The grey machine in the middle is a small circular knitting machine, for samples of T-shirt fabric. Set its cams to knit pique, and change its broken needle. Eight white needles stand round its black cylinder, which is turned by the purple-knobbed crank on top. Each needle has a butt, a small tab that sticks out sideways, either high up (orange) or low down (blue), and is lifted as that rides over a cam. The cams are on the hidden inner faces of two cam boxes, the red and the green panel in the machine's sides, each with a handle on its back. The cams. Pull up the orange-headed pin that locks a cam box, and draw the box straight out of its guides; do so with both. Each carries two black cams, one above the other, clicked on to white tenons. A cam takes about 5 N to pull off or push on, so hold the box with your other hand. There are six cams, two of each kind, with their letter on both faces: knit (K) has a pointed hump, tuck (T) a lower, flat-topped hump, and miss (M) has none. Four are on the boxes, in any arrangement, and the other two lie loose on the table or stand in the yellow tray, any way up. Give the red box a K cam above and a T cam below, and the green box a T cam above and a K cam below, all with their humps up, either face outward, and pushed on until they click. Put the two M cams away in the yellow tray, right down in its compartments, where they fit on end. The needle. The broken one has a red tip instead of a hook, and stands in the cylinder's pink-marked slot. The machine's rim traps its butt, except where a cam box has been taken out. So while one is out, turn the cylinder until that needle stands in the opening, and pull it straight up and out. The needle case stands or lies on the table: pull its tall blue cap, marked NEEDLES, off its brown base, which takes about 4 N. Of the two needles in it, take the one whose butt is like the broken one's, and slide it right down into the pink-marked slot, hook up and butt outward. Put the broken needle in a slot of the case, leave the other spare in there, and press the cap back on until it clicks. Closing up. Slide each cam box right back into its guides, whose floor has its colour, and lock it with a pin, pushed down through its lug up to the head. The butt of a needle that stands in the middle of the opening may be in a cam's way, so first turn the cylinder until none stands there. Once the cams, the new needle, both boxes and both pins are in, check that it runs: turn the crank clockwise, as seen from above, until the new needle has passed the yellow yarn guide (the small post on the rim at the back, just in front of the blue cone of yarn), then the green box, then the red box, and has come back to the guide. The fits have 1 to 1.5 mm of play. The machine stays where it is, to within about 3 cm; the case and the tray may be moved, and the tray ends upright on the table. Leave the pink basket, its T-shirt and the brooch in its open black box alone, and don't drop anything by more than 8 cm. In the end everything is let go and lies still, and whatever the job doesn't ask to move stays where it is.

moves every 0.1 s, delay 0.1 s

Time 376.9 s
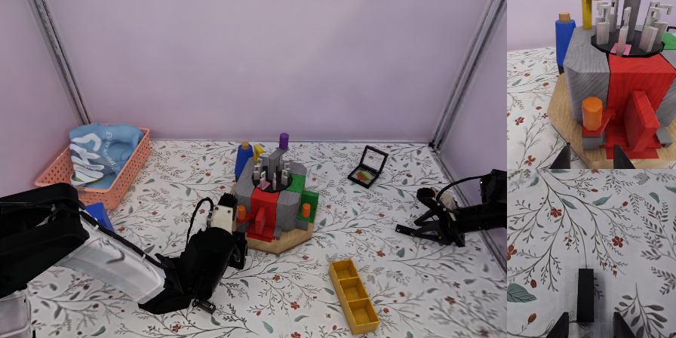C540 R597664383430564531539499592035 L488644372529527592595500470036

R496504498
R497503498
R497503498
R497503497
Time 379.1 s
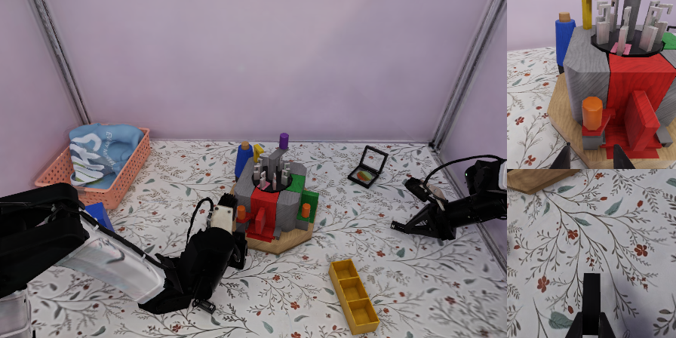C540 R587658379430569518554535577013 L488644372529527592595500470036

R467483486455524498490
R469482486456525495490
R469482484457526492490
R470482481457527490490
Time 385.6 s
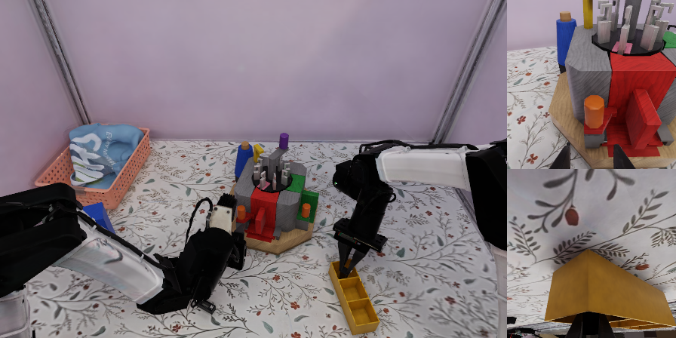C540 R547659350472588461581499441023 L485643370528529592595502470036

R507480487494500497500 L449468529499486501500
R501470499506493500500 L461477548500484500500
R493461514519486505500 L473488557499484500500
R483462515532476509500 L490494544500489500500
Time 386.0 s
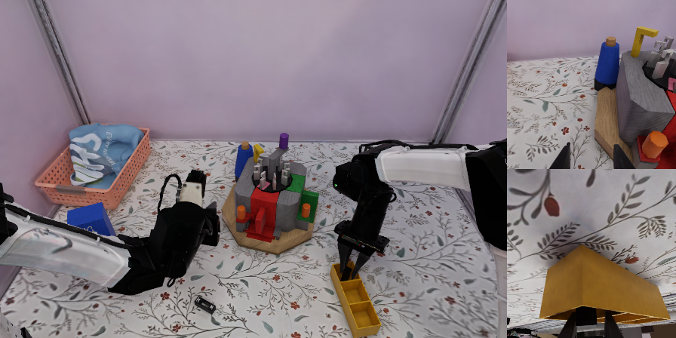C540 R547657348476588460583497444022 L470632381514526595599499486036

R477465509538469512500 L501499526499495500500
R475473499540466512500 L504506509
R476483494540465510500 L504507505
R475488497541465510500 L506505505
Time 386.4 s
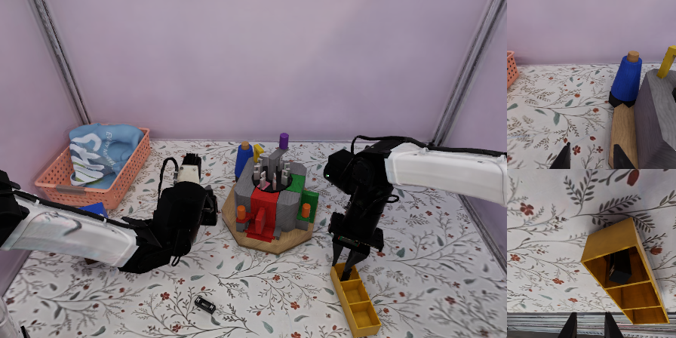C540 R541649345477596482595518474022 L469631387510526596600499490036

R471487502542465511500 L506504505
R463484508544465514500 L506504504
R457482511545466515500 L504502503
R447482515547466517500 L502501501
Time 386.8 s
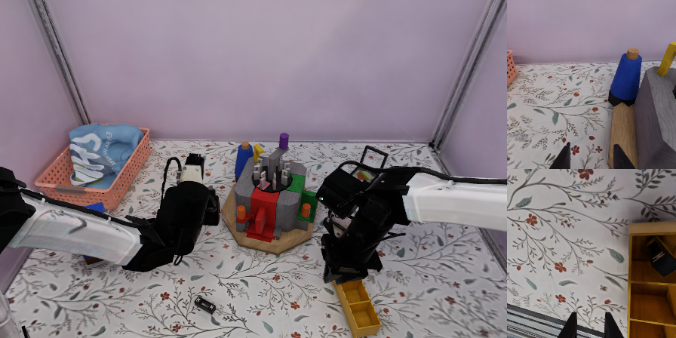C540 R534650339471596505595528516022 L470632388509527596600500490036

R438480517548467519500
R426481521548469520500
R418481523548472521500
R411479517548475523500
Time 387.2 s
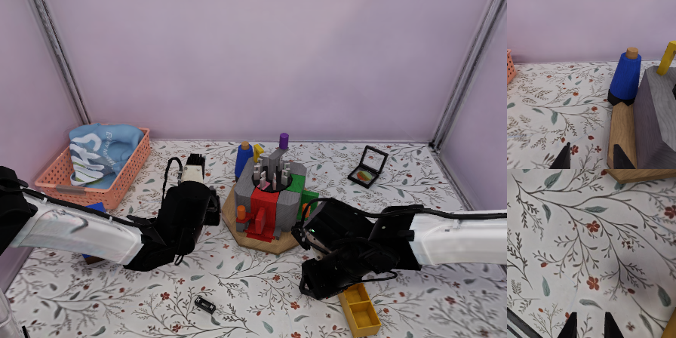C540 R518651337455585525579525556022 L470632388510527596600500490036

R410483509547476523500
R417484494544478523500
R421480485542479524500
R436491485531484518500
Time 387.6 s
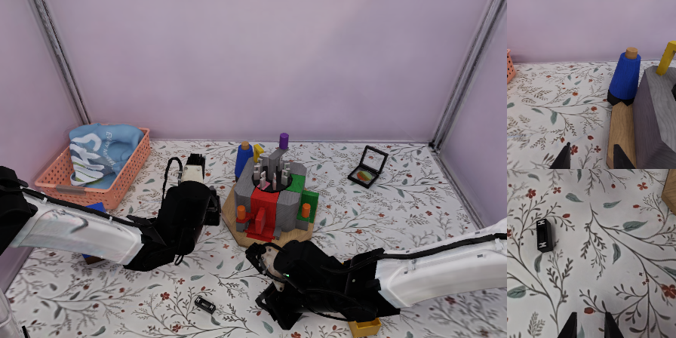C540 R497658332437568537558510581022 L470632388510527596599500490036

R447505489521488512500
R465499501513495509500
R474487509509498509500
R478473513508500511500
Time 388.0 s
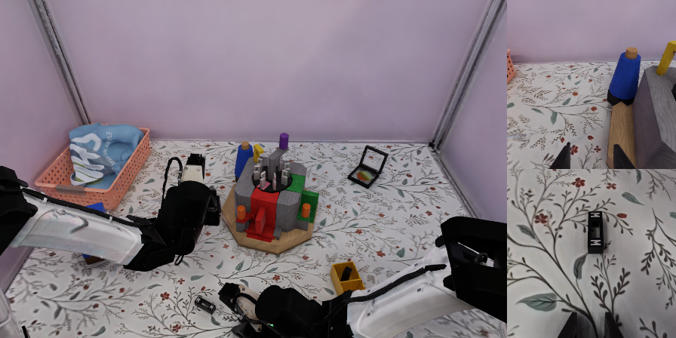C540 R488666325431563536548501588022 L470632388510527596599500490036

R481473513507501510500
R482474513506501510500
R483475512506501509500
R485477511505501508500
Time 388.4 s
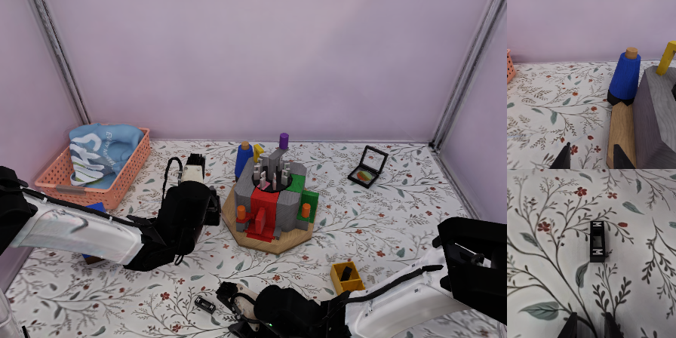C540 R486663326429559538547501588022 L470632388510527596599500490036

R490484508504501506500
R496492506502501503500
R499498502
hold
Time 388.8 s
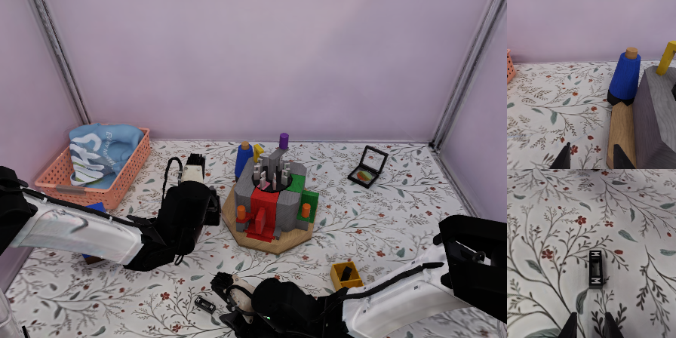C540 R483659328426554541548500588022 L470632388510527596599499490036

hold
hold
hold
R493506506499500500514
R486511513499501500514
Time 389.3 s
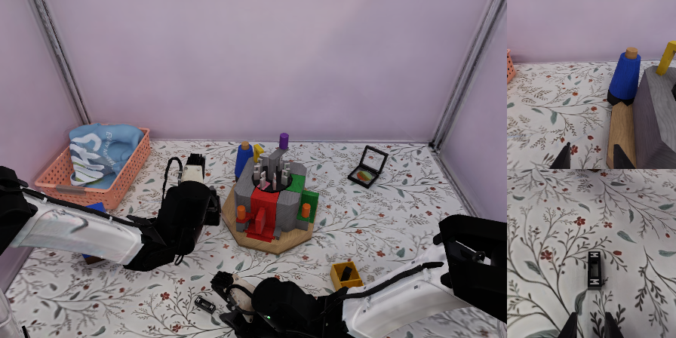C540 R483659329426554541548500588027 L470632388510527596599499490036

R483514515499501499509
R484515513
R485512509
R485511506
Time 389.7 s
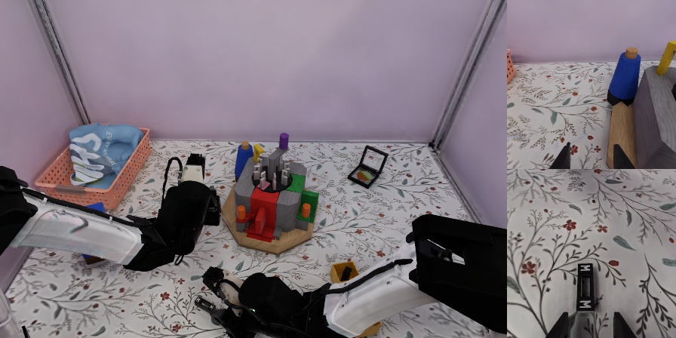C540 R478663334428554543551500586035 L470632388510527596599499490036

R490508503
R495505500
R499501498
R499499497
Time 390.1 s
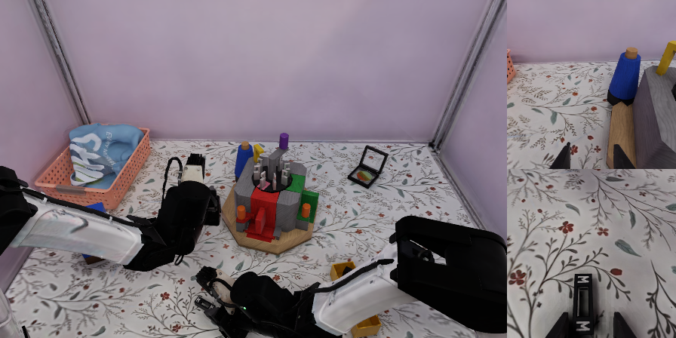C540 R475666336428555543551499586035 L470632388510527596599499490036

R499500497
R499500497
R499500498
hold
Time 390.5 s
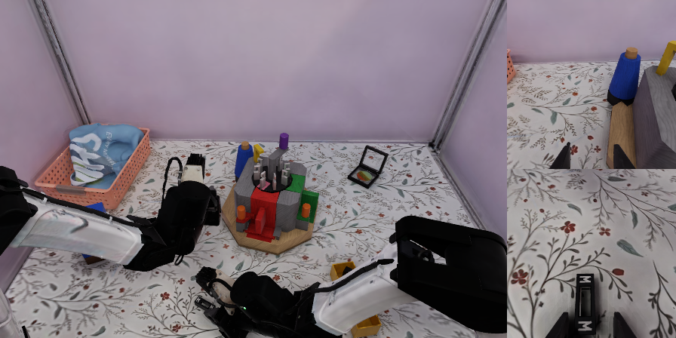C540 R475666335427555542550500587035 L470632388510527596599499490036

hold
hold
hold
hold
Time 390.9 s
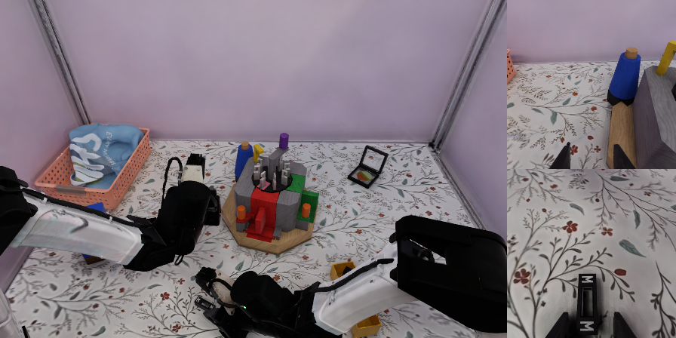C540 R475666335427555541549500587035 L470632388510527596599499490036

R500499500500501500464
R500500500500501500464
R500499500500501500482
R501500500500501500486
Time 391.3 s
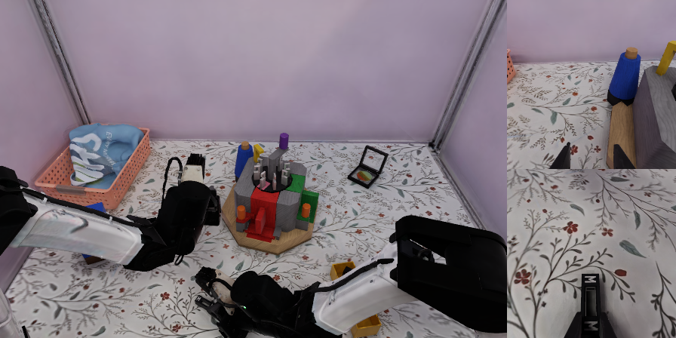C540 R475666335427555541549500587014 L470632388510527596599499490036

R501500500500501500486
R501500500500501500486
R518501498501498485490
R536501497502495470490
R548498499504492460490
R556496502505490454490
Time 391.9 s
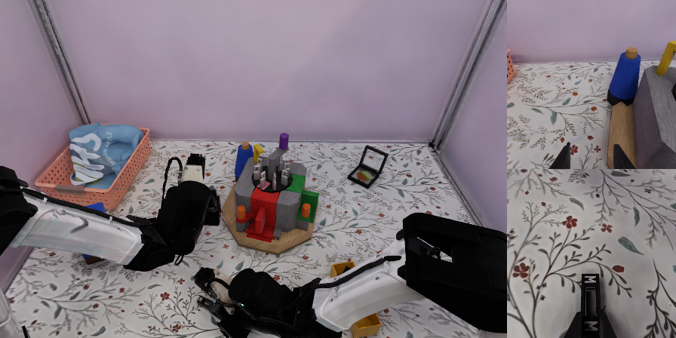C540 R479665334434564540546492589014 L470632388510527596599499490036

R562493504505488454490
R567491504504486453490
R575486499502484453490
R579479496500483453490
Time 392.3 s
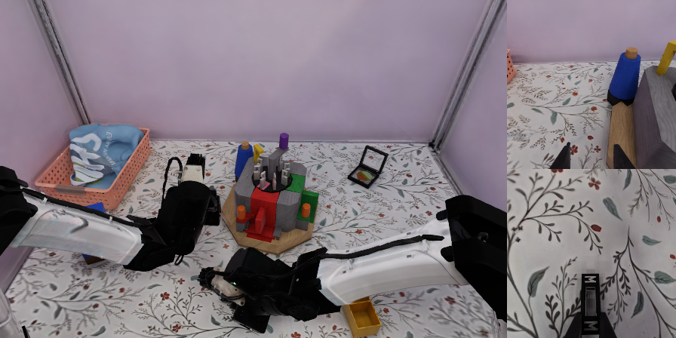C540 R492661337459583537529473592014 L470632388510527596599499490036

R582470492498482455490
R584464490496482457490
R585460487494482459490
R586457485493482461490
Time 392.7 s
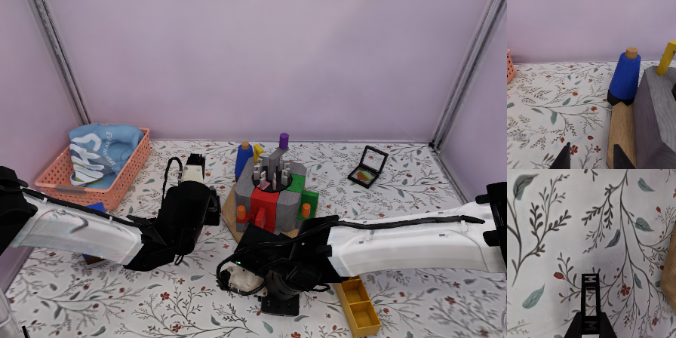C540 R509652336486594532504469595014 L470632388510527596599499490036

R584458483492482463490
R583458482491481464490
R584467481489480464490
R584474481487480463490
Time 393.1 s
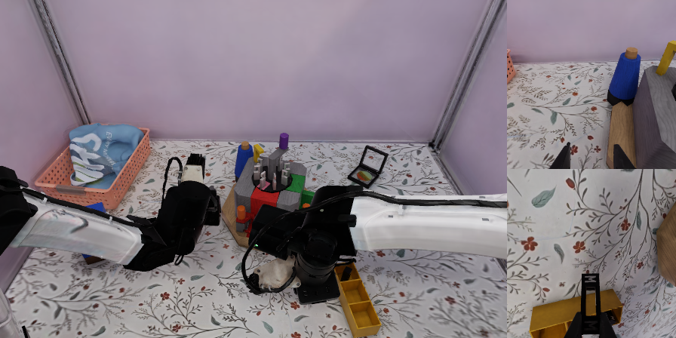C540 R527641333508596526480476595014 L470632388510527596599499490036

R577487483487482468490
R568495485488485472490
R558507484489490477490
R552517483490494479490
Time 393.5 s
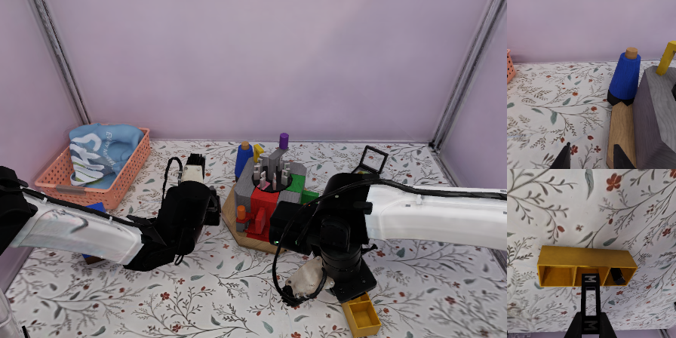C540 R542640331525595520464490593014 L470632388510527596599499490036

R539513485492496484490
R529506489495498488490
R520499493497498492490
R519498494497499493490
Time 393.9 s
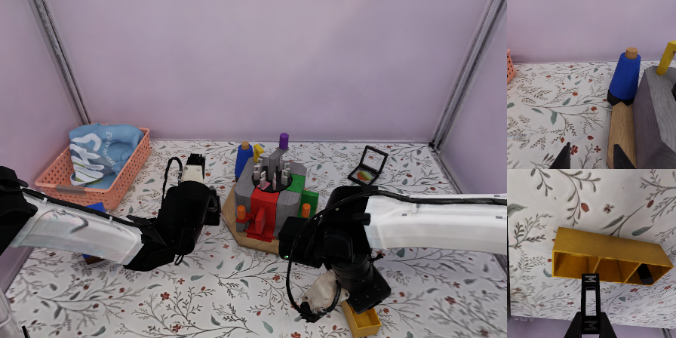C540 R547644329532593517461497592014 L470632388510527596599499490036

R519498493497499493490
R519497493497499493490
R517497493497500493490
R513495495498500495490
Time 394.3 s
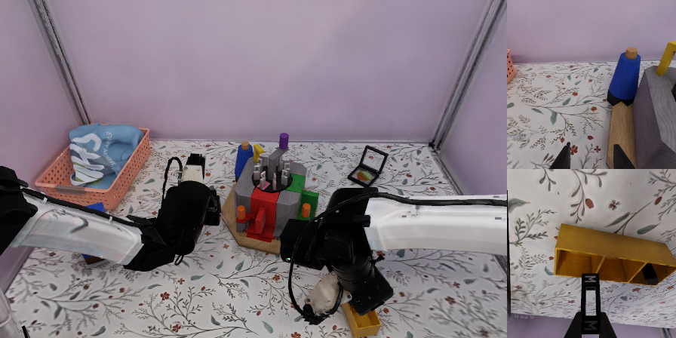C540 R549644328535592516460499592014 L470632388510527596599499490036

R509496496498500496490
R506498498
R503499499
hold
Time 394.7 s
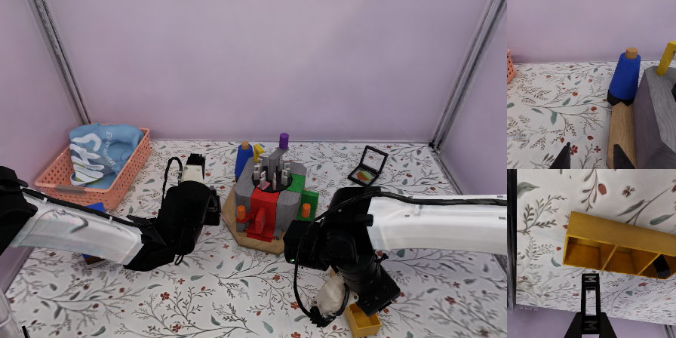C540 R552643327538591515460502592014 L470632388510527596599499490036

hold
hold
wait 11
R494511500501501504490
R490521500502502506490
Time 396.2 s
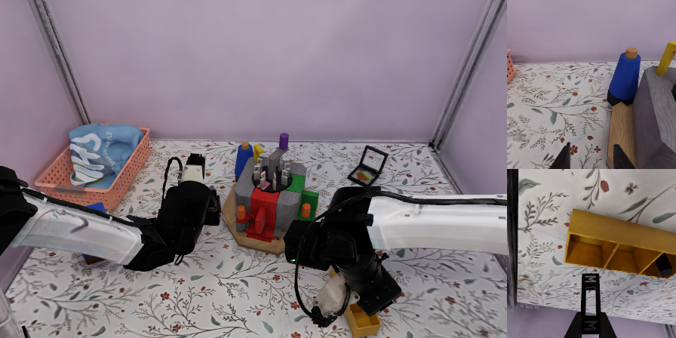C540 R552643327538591515460502592014 L470632388510527596599499490036

R490521500502502506490
R492523499501501505490
R493523499501502504490
R496522498
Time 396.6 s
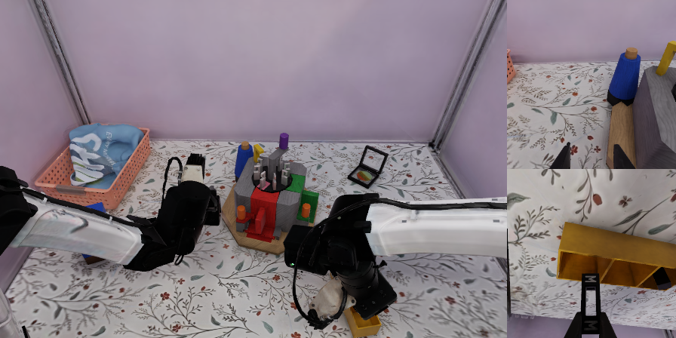C540 R550648328534592516460499592014 L470632388510527596599499490036

R499521497499502501490
R500519496499502499490
R502519495498502498490
R502517494498502498490
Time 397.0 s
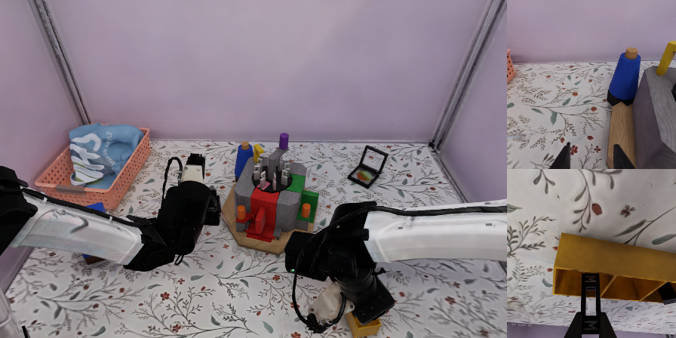C540 R551652328534593516460499592014 L470632388510527596599499490036

R501516495
R500515496
R501515496
R503515495498502498490
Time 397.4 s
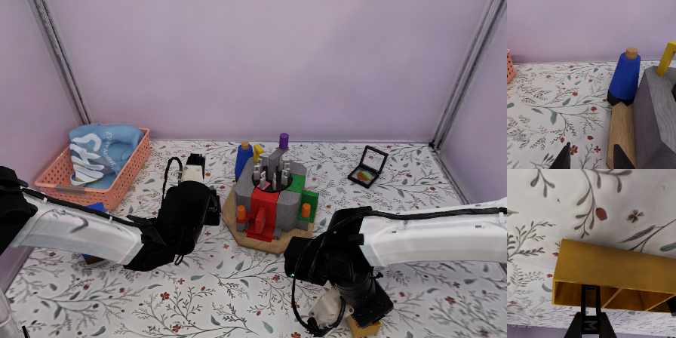C540 R551655328535592516460500592014 L470632388510527596599499490036

R503513494
R501510495
R501508495
R501507495
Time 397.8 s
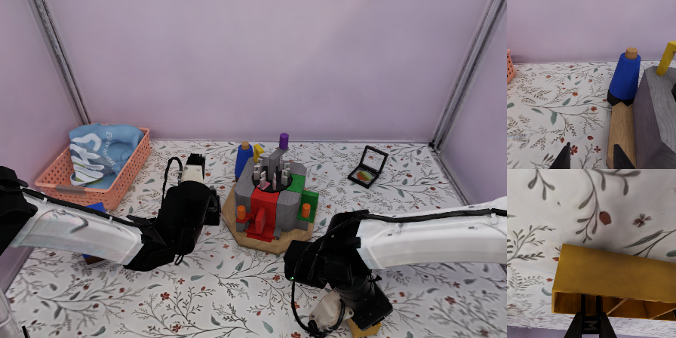C540 R552656328536592515460501592014 L470632388510527596599499490036

R501507495
R501507495
R501507496
R500505497
R499502498
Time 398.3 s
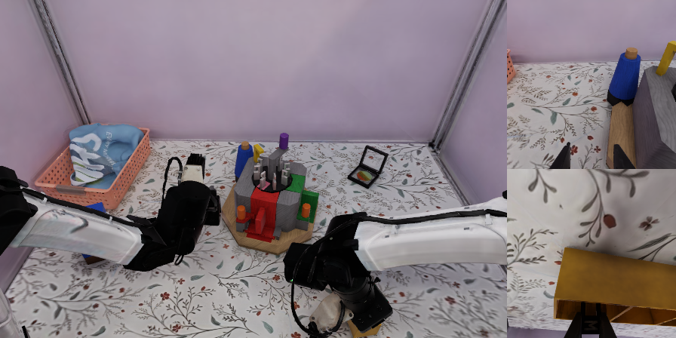C540 R552658327537592514461502592014 L470632388510527596599499490036

hold
hold
hold
hold
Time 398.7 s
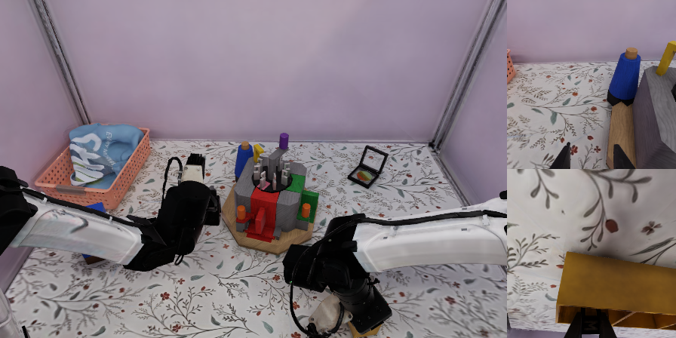C540 R552658326537592513462502592014 L470632388510527596599499490036

hold
R501499500500500500514 L512492500495504506514
R500499500500500500507 L524483499490509511514
R508489497499500497506 L532461499490511510509
R515479493497500493500 L533447496491513508500
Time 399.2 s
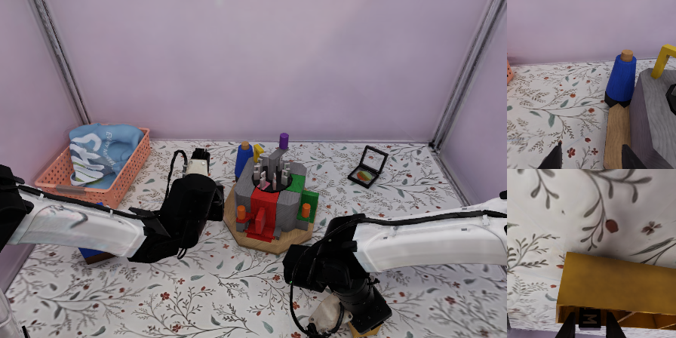C540 R552658326537592513462502592021 L475626391512531594599502487049

R508464497499500497500 L532437490493515505500
R496452503502500503500 L536431486496518503500
R491457506503500506500 L550449491497519501500
R495469504503500505500 L563469497499520500500
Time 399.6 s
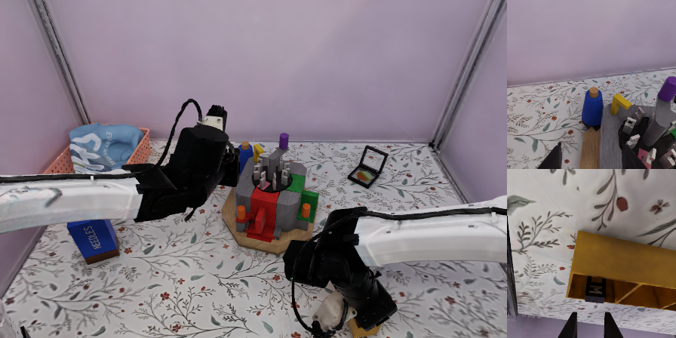C540 R551650327538592513462502592021 L486601391525529592597497475049

R503483500 L567506503497519504500
R504490500 L567541507494518509500
R502491501 L551554516493512510500
R501491502 L537544524495507508500
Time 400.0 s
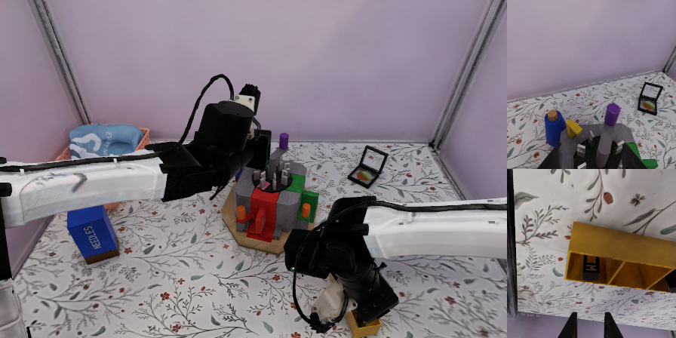C540 R552648326538592513462503592021 L505604394537532587592497461049

R500491502 L522521518498504504500
R499492502 L512504509500503502500
R498494502 L503499503
R499497502 L501498502
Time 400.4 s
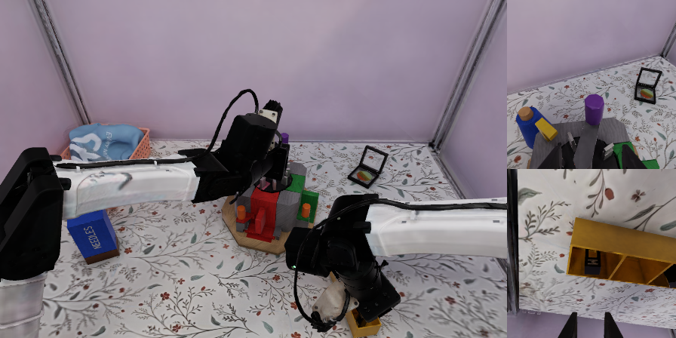C540 R552646326537592513462502592021 L511610397539535585591499459049

L501498502
L501498502
L501499502
hold
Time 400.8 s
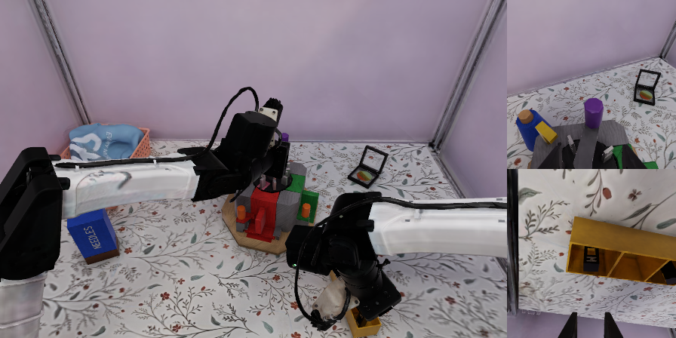C540 R552645326537592514462501592021 L511608398540534585591499458049

L500504500
L500505500
L500504500
L500503500
